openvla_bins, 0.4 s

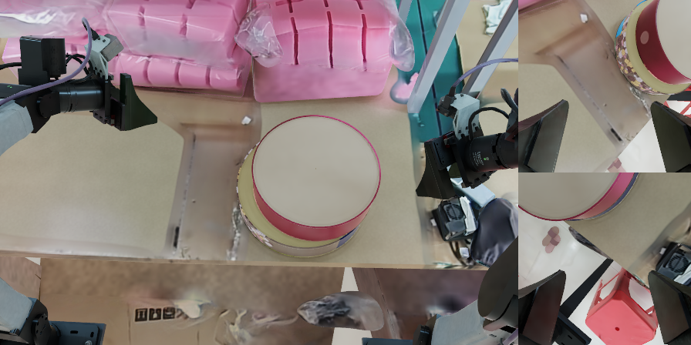R 327 13 814, -48 10 87, 81 -34 48, 87. L -238 -125 884, 73 -16 66, 67 38 -64, 87. Camera 987, -3 -47 -88

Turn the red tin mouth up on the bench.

124 136 149 145 105 120 255 156 133 151 141 152 137 255
